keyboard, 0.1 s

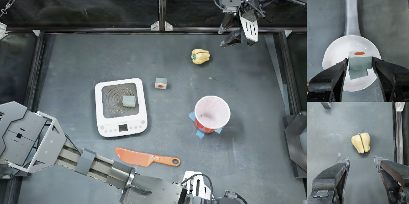R 209 687 503, -54 84 -1, 0 1 100, 41. L 116 764 21, 37 92 -7, -16 -1 -99, 36. Camera 823, 0 92 39, 100 0 0

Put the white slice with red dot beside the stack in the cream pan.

L> f7 x36
